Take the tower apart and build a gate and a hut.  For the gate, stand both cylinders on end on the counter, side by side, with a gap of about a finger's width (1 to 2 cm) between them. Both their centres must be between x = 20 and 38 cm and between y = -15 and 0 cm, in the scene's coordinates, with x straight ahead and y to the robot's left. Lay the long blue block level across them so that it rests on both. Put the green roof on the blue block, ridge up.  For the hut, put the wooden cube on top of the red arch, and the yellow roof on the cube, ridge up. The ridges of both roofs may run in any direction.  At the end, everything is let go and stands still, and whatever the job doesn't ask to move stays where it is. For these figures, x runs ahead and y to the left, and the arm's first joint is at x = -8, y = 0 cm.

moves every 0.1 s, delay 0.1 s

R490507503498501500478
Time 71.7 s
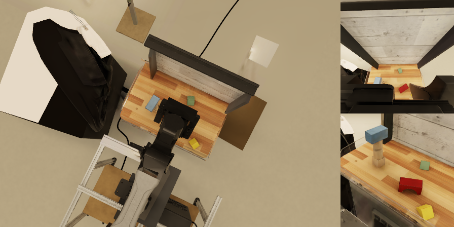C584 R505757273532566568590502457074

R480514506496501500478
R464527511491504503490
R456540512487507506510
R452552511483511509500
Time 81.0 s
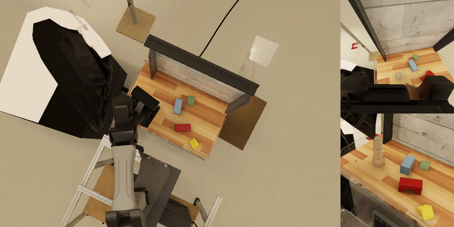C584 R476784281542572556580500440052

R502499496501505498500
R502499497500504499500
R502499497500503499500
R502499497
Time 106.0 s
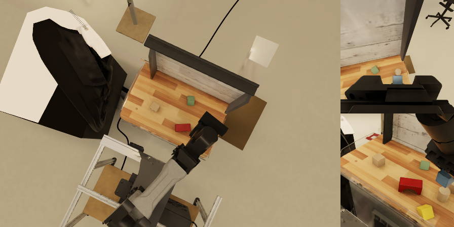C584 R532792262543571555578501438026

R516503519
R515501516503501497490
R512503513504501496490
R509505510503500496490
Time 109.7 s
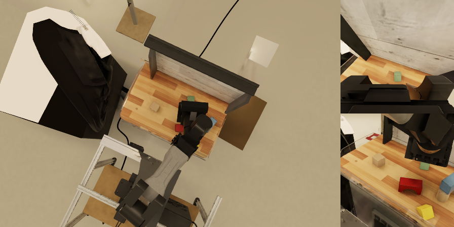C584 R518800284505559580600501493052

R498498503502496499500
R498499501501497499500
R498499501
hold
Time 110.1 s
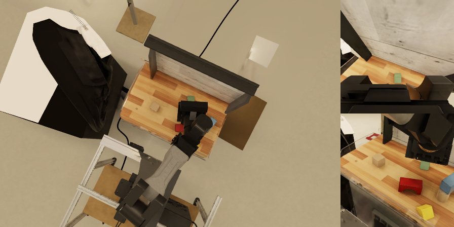C584 R518799285504558581600500495052

hold
hold
hold
hold
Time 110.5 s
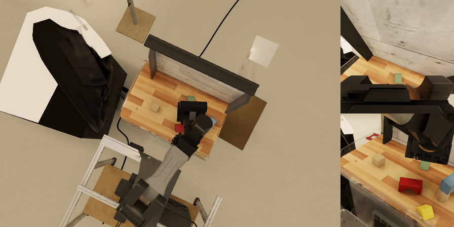C584 R517799285502558582600500497052

hold
hold
R501502511
R501503523
R502505528
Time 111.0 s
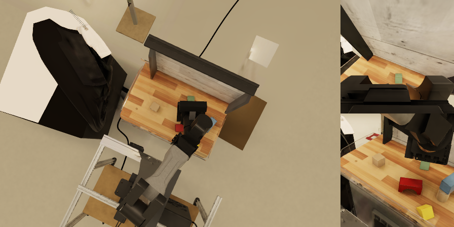C584 R517801286501558581600501498052

R506502530
R510503521504503498500
R511507514504503498500
R509509508503503498500
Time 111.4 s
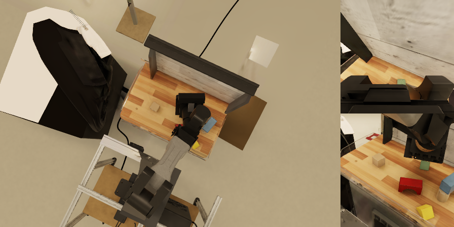C584 R515805292498559581600502501052

R507510506502503498500
R505509503502503499500
R505508501501503499500
R504504500501503500500
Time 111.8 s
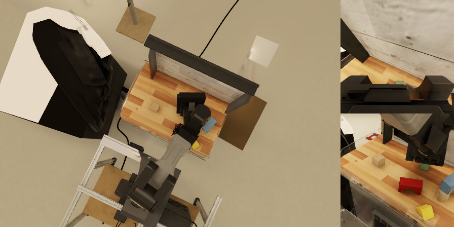C584 R517808294499558582600500501052

R504501501501503500500
R504500501500503500500
R503501500
R503501499
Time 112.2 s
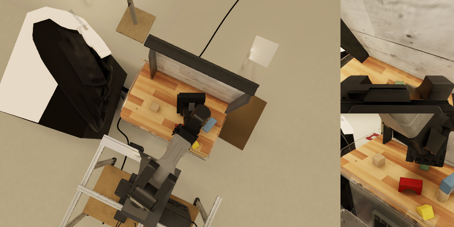C584 R517809294500557582600500500052

R503501499
R503501499
R502501500
hold
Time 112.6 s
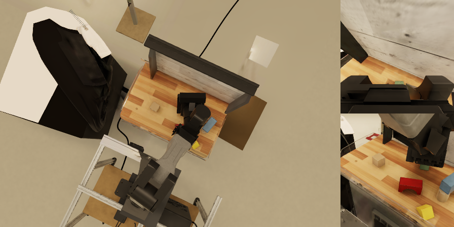C584 R517809294501558582600500499052

hold
hold
hold
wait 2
R500499500501500499460
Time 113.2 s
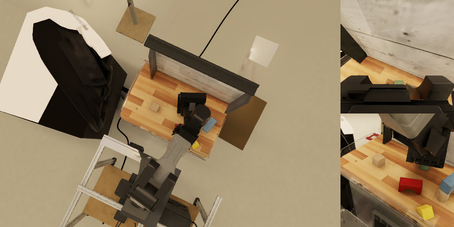C584 R518810294502558581600501498052

R500499500501500499460
R500499500501500500462
R499500499500500500475
R499501498500500500475
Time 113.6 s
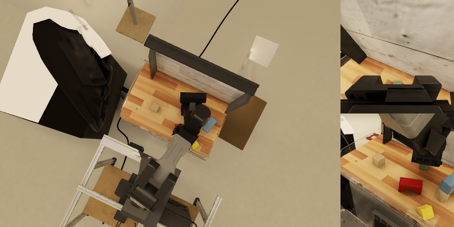C584 R518809294502557582600500498025

R499501498499500500475
R500489498
R501478498500501501490
R505464489500508501490
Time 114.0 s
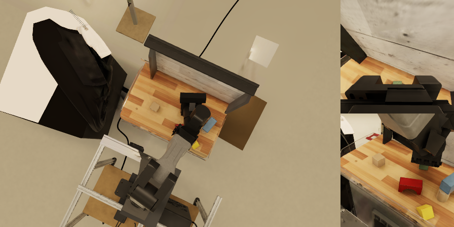C584 R518809294502557582600500498025

R510449482500515500490
R518444470501524499490
R521450459501529500490
R524466447499533502490
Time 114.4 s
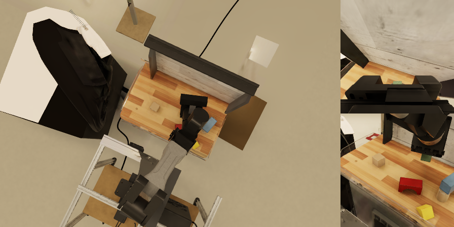C584 R519795289513555582599499485025

R523482439497535504490
R521490438495533505490
R521491440496531505490
R517492451497524504490
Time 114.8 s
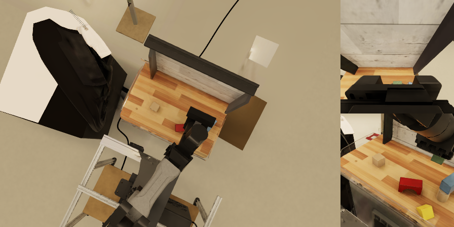C584 R526786273538555574589499455025

R512496460498518503490
R505500473497511503490
R501503481497507503490
R500501488498504502490
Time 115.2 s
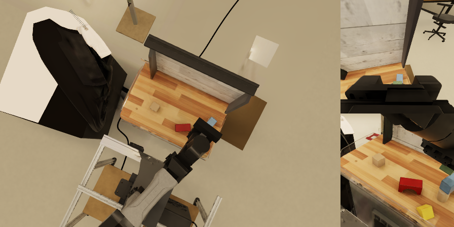C584 R531784263550556566580500440025

R499500491499503502490
R500499492
R499498493
R499498494
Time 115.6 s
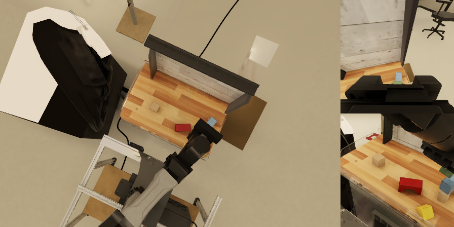C584 R531785262550557565579501438025

R499498494
R500498495
R500499497
hold
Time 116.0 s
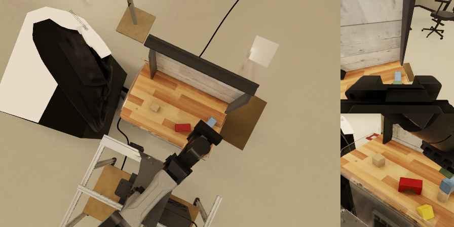C584 R531784261551558564578501437025

hold
hold
hold
hold
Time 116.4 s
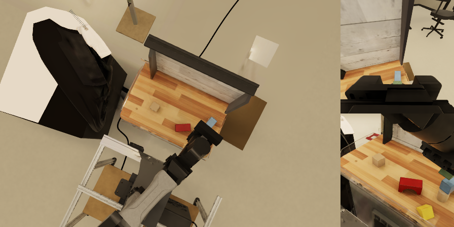C584 R531785260551558563578501437025

R507500510
R514501519500501499490
R518505523
R521504526502501498490
R516504521503500496490
R512506517504500496490
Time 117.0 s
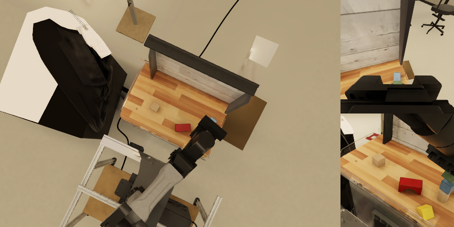C584 R534790263550562560576501435025

R509507513504499496490
R506511511504499497490
R503514508
R502513506
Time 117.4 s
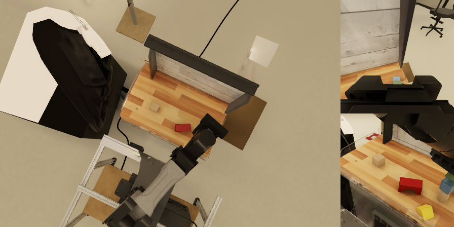C584 R536792266552559562576500435025

R502507507
R502503507
R502502507
R501503506
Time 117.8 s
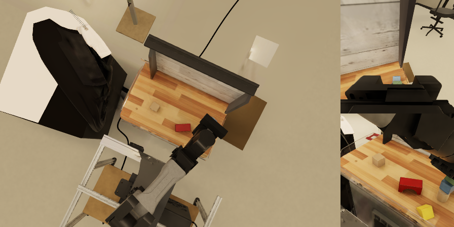C584 R536793266552558562576501435025

R501504505
R500504505
R500504504
R499502503
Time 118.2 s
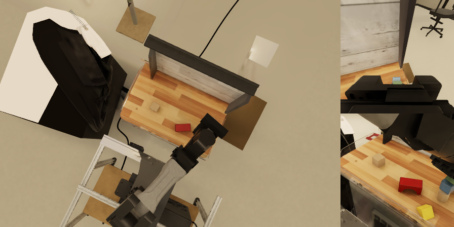C584 R537794266553558562576500435025

R499501502
hold
hold
hold
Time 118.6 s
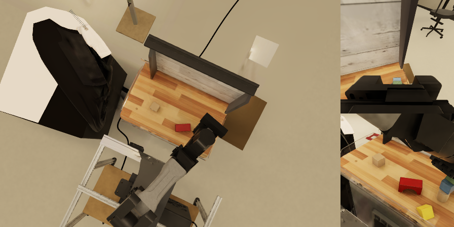C584 R537794267553557563576500435025

hold
R499500500499500500528
R499499500499500500528
R500487499499500500526
R500475498500500500506
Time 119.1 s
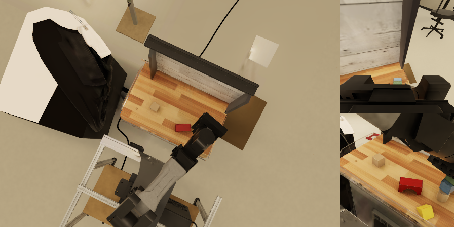C584 R536794267552557563577500436050

R493455500498500501500
R487434503498499501500
R461445509496498503500
R437470510493498506500
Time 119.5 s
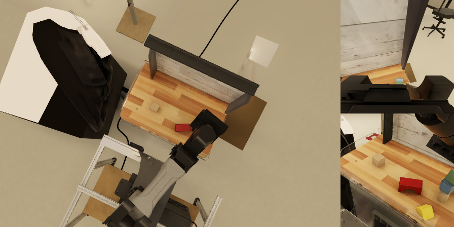C584 R534783270550558564578501438052

R418510505487498511500
R417533500482500513500
R426540497482503512500
R431543497482504510500
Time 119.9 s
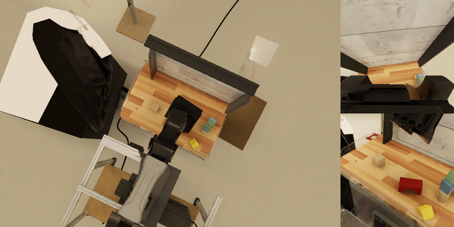C584 R511780278540565565584502446052

R438546498484505509500
R443545499485505507500
R459534498490506504500
R473523498493506502500
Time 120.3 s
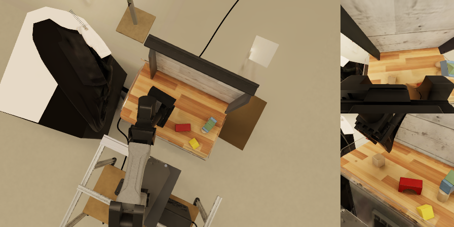C584 R485795281530579554586502449052

R489510497497507501500
R497504498498506500500
R502501497499505499500
R502500497498503499500
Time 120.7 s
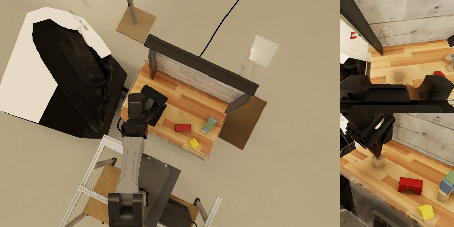C584 R479799281530581550584502446052

R503499497
R504499497
R503498497
R504498497
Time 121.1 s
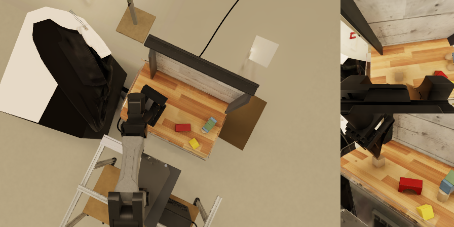C584 R478800281530582549584502446052

R503498498
R503497500
R502496502
R501496503
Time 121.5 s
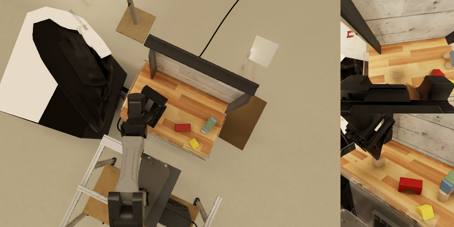C584 R479800279531582547583500445052

R501497503
R500499502
hold
hold
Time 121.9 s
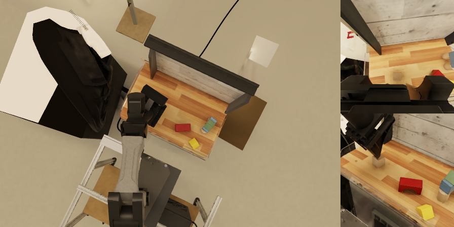C584 R479799280532582548583500445052

R507504508501502500500
R514509516501503500500
R514516519
R513520518
R506518514503500500500
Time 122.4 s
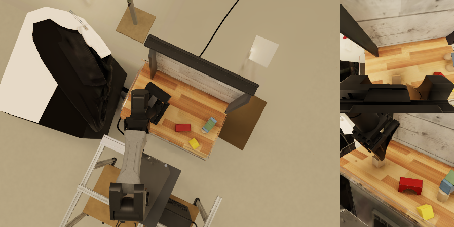C584 R482804283533583545581499442052

R502516510504499500500
R500513505503498500500
R500512501
R500510499
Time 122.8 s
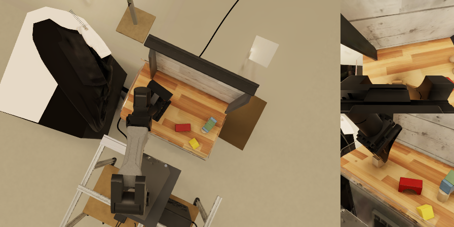C584 R483807286534582547581500441052

R500508498
R500507497
R500507496
R499508495
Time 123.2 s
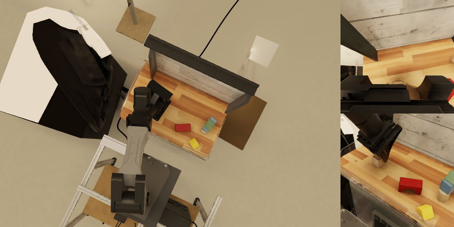C584 R483808287534581548581501441052

R499508495
R499506495
R500503498
hold
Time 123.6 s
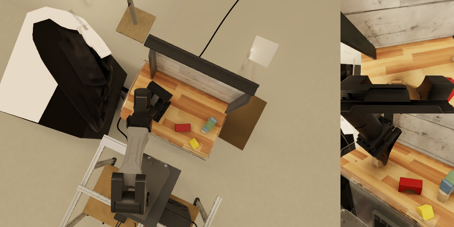C584 R483809285533582547582500442052

hold
hold
hold
hold
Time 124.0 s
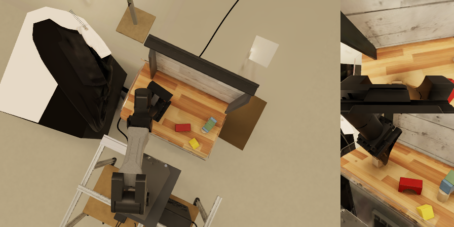C584 R483809286533582548582501443052

R500500499500500500460
R500500500500500500460
R500500500500500500462
R500500500500501499474
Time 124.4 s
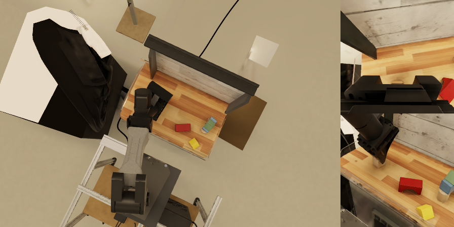C584 R483809286532582548582501443027

R500500500500501500474
R500500500500501500474
R500489499500500499490
R500479499
R511469489500492499490
R522459480500485499490
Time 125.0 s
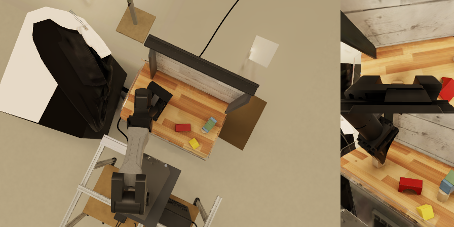C584 R483809285532582547582500443026

R533457472502477499490
R536464465501470498490
R532479458498464499490
R528487456496460499490
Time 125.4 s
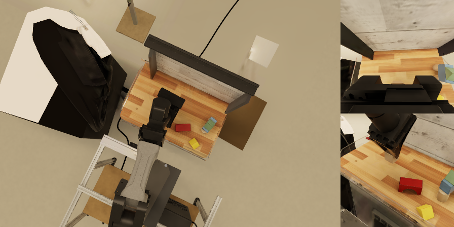C584 R496796277526580554590501456026

R524490458496459499490
R521489460498460499490
R513488470499466500490
R508485480501472500490
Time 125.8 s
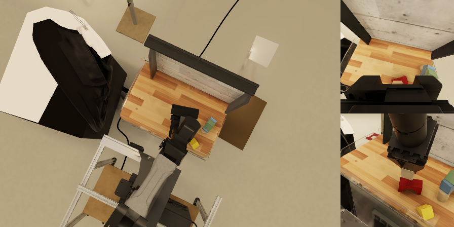C584 R509796263509583555599500483026

R503483493503479499490
R499486499503485499490
R497491501502490500490
R498492501502494500490
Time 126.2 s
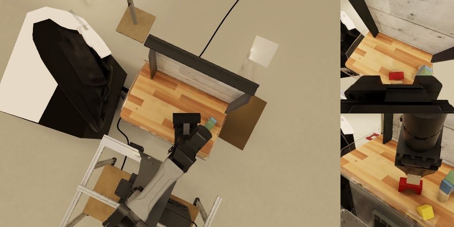C584 R511793259499582557600500502026

R500492502502497500490
R500492503
R501492503
R501492503
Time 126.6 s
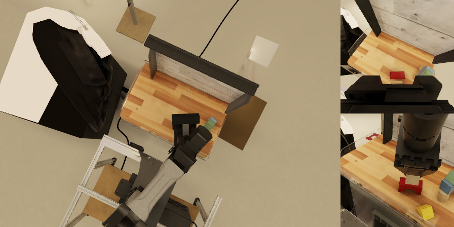C584 R511793259497582557600500505026

R501494502
R500497501
hold
hold
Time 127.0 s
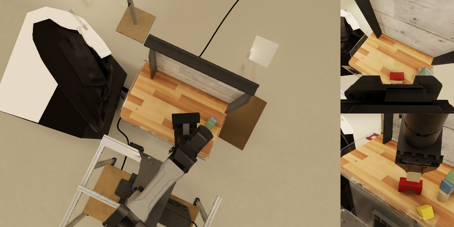C584 R511792260497582558600500505026

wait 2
R499503509500499500490
R498507518500497500490
R498516521
R500522522
R502523515
R503524508
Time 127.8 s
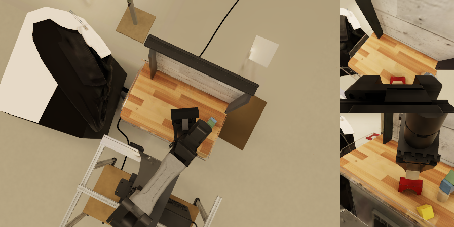C584 R510795264494582558600501509026

R501522503
R500519502
R500514501
R500511501
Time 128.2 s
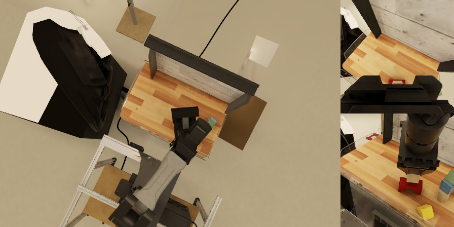C584 R511799266495581559600500509026

R499511500
R498511499
R497511498
R497511498
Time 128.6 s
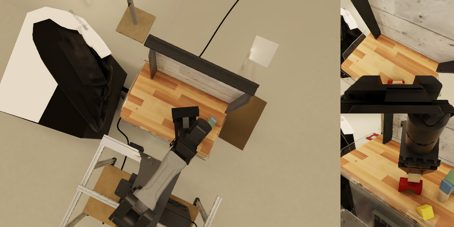C584 R511799266495580559600499509026

R497510498
R499506499
hold
hold
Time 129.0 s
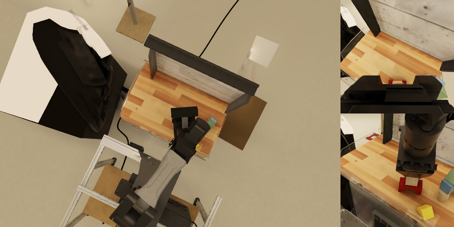C584 R510801265495582557600500508026

hold
hold
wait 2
R500499499500500500526
R501498499500501500526
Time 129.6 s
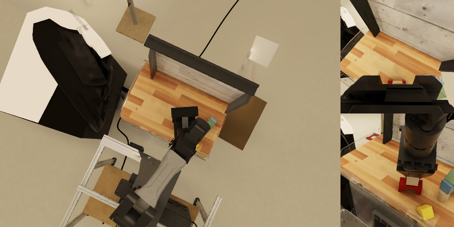C584 R511801266496582558600500507027

R501486498500501500526
R501474498500501500506
R507462490496495499500
R514451484493489498500
